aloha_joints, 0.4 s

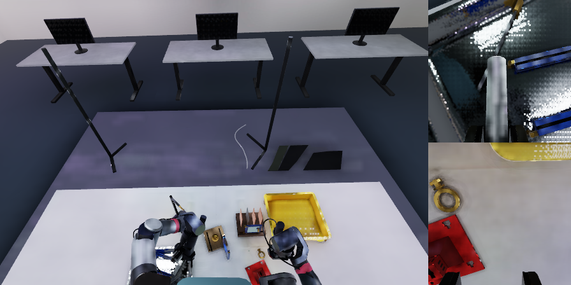R joints -12 -40 -3 -126 -39 109 -67, 230 -325 126, -2 -5 -100, 3 -100 5, 45. L joints -81 39 -92 -74 93 91 -117, 216 201 61, -57 32 -76, 50 87 0, 17. Camera -84 -27 1337, 69 3 -73, 1 -100 -3
[-1.416, 0.689, -1.605, -1.292, 1.629, 1.584, -2.048, 0.38, -0.211, -0.704, -0.056, -2.192, -0.688, 1.909, -1.174, 1.00]

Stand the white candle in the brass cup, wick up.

[-1.535, 0.802, -1.629, -1.489, 1.725, 1.611, -2.131, 0.00, -0.211, -0.704, -0.056, -2.192, -0.688, 1.909, -1.174, 1.00]
